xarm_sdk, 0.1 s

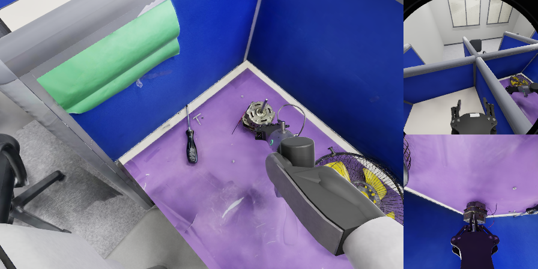R 552 14 84, 51 41 -76, -71 70 -10, 5. L 470 444 530, 77 -27 -58, -34 -94 -3, 70. Camera 189 -52 748, 31 26 -92, 66 -76 1
right.set_servo_cartesian([551.7, 13.8, 83.9, -172.5, 40.3, -129.5])
right.set_gripper_position(65)
left.set_servo_cartesian([470.3, 443.8, 530.0, -177.3, -54.7, -22.3])
left.set_gripper_position(850)

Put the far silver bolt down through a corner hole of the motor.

right.set_servo_cartesian([551.7, 12.5, 81.0, -172.5, 40.2, -129.5])
right.set_gripper_position(0)
